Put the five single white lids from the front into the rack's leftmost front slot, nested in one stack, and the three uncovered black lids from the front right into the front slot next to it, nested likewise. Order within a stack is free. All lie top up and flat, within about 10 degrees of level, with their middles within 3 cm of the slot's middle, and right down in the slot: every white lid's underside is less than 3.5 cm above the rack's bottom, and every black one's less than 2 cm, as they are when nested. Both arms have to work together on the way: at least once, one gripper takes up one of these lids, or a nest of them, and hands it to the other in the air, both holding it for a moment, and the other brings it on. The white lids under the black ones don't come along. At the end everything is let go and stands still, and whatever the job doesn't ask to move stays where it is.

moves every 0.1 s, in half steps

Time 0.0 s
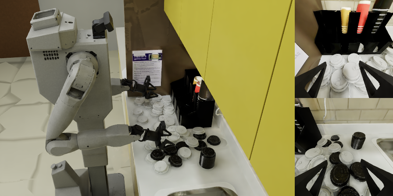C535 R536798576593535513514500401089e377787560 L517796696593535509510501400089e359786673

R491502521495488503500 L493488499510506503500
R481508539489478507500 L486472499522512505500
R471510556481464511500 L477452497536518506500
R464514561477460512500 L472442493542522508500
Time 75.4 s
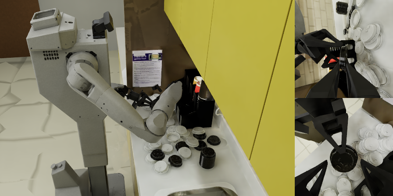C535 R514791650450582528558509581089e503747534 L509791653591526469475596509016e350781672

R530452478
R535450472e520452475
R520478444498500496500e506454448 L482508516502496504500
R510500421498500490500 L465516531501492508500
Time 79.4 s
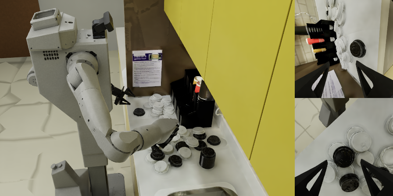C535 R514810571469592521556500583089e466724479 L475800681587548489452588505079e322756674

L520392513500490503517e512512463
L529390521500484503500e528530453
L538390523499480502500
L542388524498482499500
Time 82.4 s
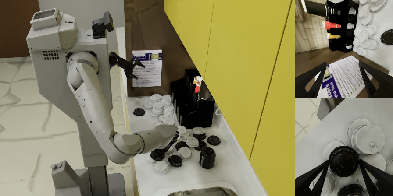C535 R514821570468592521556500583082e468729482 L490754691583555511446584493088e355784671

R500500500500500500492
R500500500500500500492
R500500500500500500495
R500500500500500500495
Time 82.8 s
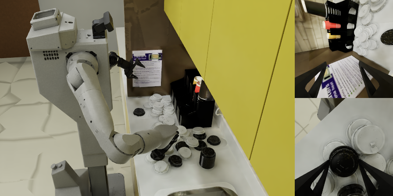C535 R514821570468592521556500583078e467728482 L490754691583555511446584493088e355784671

R500500500500500500506
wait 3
R500484500
R500468500
R500444500
R506426499
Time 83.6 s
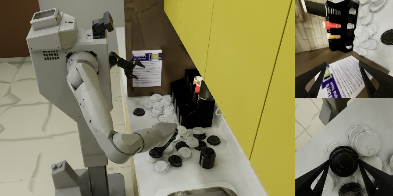C535 R512816571467592521555501584078e467727481 L490754691583555511446584493088e355784671

R507434516
R501452534500504497500
R484480577
R474496615502502501500
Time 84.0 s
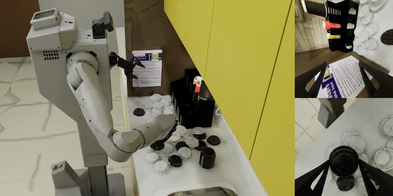C535 R513807579470593521558501581078e470727482 L490754691583555511446584493088e355784671

R468506641503502500500
R466506647e549580576
R468506641502500501500e544582582
R473508591
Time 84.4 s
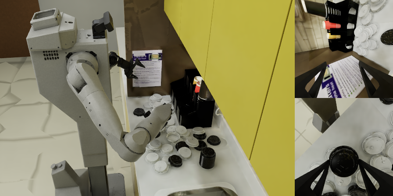C535 R507808605470593522559499581078e479739495 L490754691583555511446584493088e355784671

R472510593502502501500
R486506556
R484504577
R487502561
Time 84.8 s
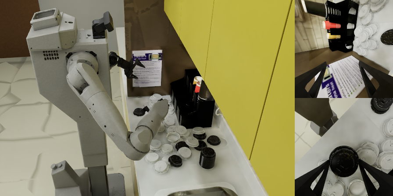C535 R504810618470593523560500580078e483745504 L490754691583555511446584493088e355784671

R482504586502502501500
R487502564
R483504579
R487502561500502500500
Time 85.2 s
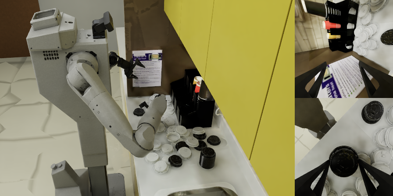C535 R501811631470593523561500579078e488751514 L490754691583555511446584493088e355784671

R483504579e512540568
R488502562e506534553
R481506585502504501500
R480506563
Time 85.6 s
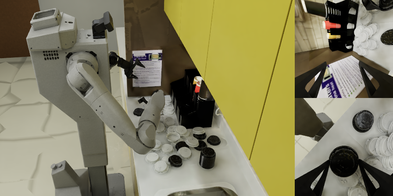C535 R499811644471593523563500578078e490757526 L490754691583555511446584493088e355784671

R479504581
R485502563
R486506578500502500500
R479506596500504500500
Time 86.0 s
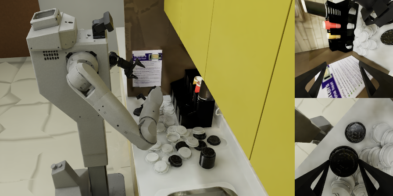C535 R496813658471593523564501577078e492761538 L490754691583555511446584493088e355784671

R482520593
R476526584
R486526553
R495528529
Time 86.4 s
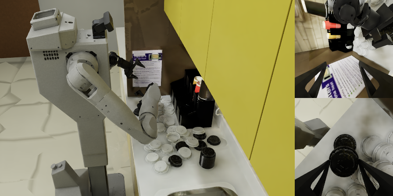C535 R492817672471593524564500577078e493765551 L490754691583555511446584493088e355784671

R498516512
R501506506
hold
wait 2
R483500517
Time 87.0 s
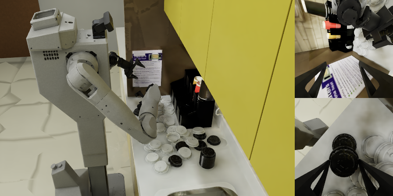C535 R493819673471593524564500576078e492766553 L490754691583555511446584493088e355784671

R470502527
R464502532
R469508526
R479510519
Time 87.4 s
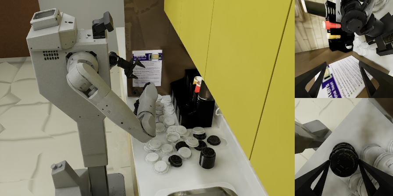C535 R487819678471593524564500577078e491768557 L490754691583555511446584493088e355784671

R484512513
R487510510
R493514505
R497514503
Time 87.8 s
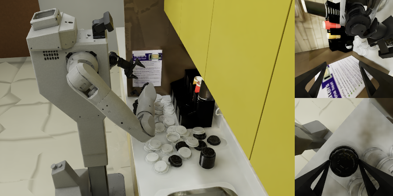C535 R485821680471593524564500577078e490769559 L490754691583555511446584493088e355784671

R500516500
R498518499
R498512499
R497506500500500500514
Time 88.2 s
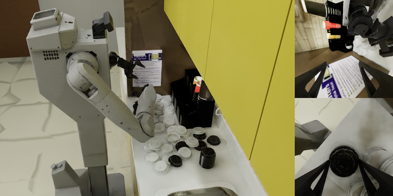C535 R485824680471593524565500576080e490770559 L490754691583555511446584493088e355784671

R499502502500500500512
R500502500500500500508
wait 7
R500478500
R500456500
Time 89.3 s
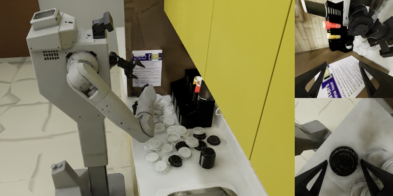C535 R485824680471593524565500576089e490770559 L490754691583555511446584493088e355784671

R502440494
R513436490
R531452458502508501500
R543470427499516504500
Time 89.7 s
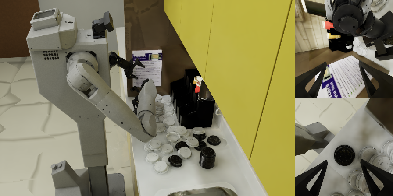C535 R485812678471592525564499577089e493767557 L490754691583555511446584493088e355784671

R558490390497522507500
R563502371495526509500
R562502362495526509500e458490374
R563500358497526507500e453486377
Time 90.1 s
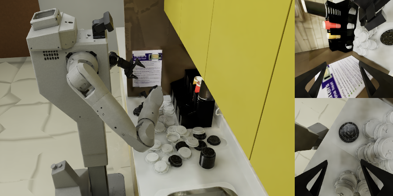C535 R499810655472591529577503564089e488764534 L490754691583555511446584493088e355784671

R561500357498526509500
R558502357497526510500
R561502357497526510500
R566500358498526509500
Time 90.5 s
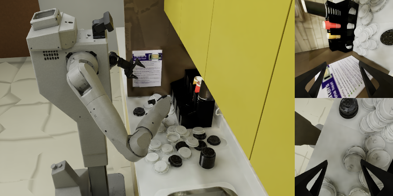C535 R509809633471590533585509552089e481759516 L490754691583555511446584493088e355784671

R566498361497526507500
R561500364497524507500
R560500368497524507500
R560498368498524509500
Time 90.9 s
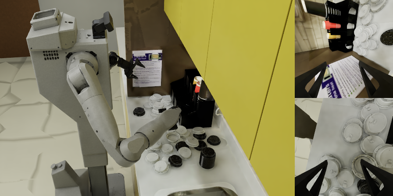C535 R523808605472588538592514536089e472750498 L490754691583555511446584493088e355784671

R558498370498524509500e461468446
R561500367497526507500e462470451
R554502372497524510500
R550502374497522510500
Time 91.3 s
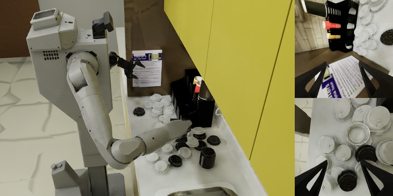C535 R535808580474587542596520520089e466744490 L490754691583555511446584493088e355784671

R552498385498522509500
R551492395498520506500
R534508422499516504500
R520522444499510504500
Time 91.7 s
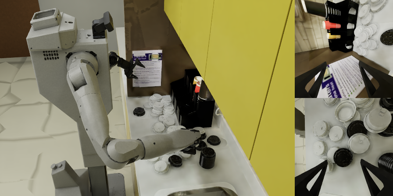C535 R544808560477587544597523507089e464739485 L490754691583555511446584493088e355784671

R500530477
R491532498
R491518508
R497508507
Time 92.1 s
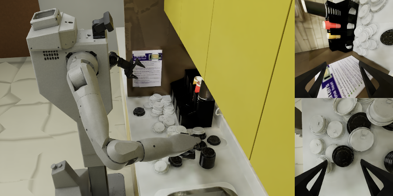C535 R543813559475586544597525506089e463740486 L490754691583555511446584493088e355784671

hold
R503496503
R502496501
R502496501
R502496501
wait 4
R494516501
R489530504
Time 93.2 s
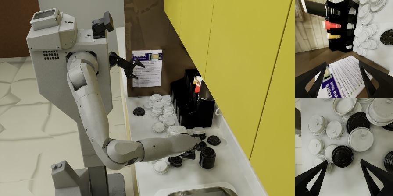C535 R543814559476587544597524506089e463741486 L490754691583555511446584493088e355784671

R483536505
R482534506
R486522504
R492516501
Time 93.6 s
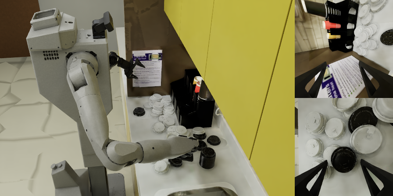C535 R541818560476586544597524506089e462742486 L490754691583555511446584493088e355784671

R494516501
R493520502
R492520504
R490522502
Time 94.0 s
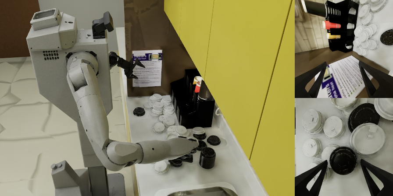C535 R541820560476586545597524506089e462743487 L490754691583555511446584493088e355784671

R492518501
R494512501500500500495
R496508499500500500495
R496506499500500500492
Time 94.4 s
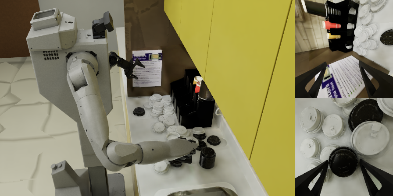C535 R540823560476586545597524506083e462744487 L490754691583555511446584493088e355784671

R497504500500500500492
R496504499500500500492
R496504499500500500492
R497502500500500500495
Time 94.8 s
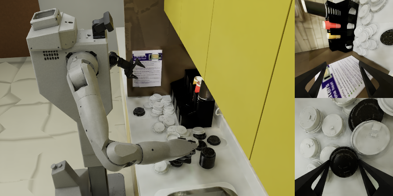C535 R540823560476586545597524506077e462744487 L490754691583555511446584493088e355784671

R497502500500500500495
R497502500500500500506
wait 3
R501484498
R504468498
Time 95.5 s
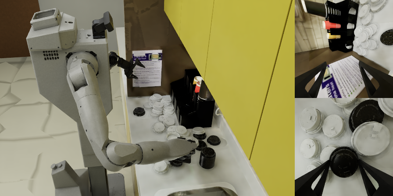C535 R539822561476586545597524506077e461743486 L490754691583555511446584493088e355784671

R504440498
R503418500
R499422514500496497500
R496438527500494497500
